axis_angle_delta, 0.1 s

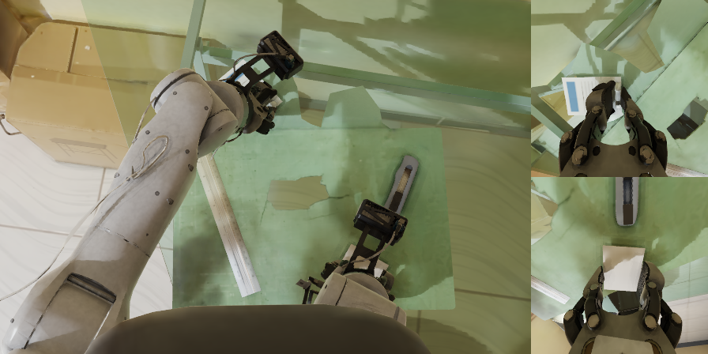R 265 -150 26, 29 -14 -95, -43 -91 1, 62. L 538 -6 16, 34 -39 -86, -75 -66 0, 8. Camera 184 -10 1047, 22 0 -97, 2 -100 0

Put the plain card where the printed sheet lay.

right position: -0.1 0.4 1.4; rotation: 0.29 -0.95 -0.08 1.4; gripper: 6.0
left position: 0.4 0.3 1.5; rotation: -0.53 -0.75 0.39 0.6; gripper: 0.0
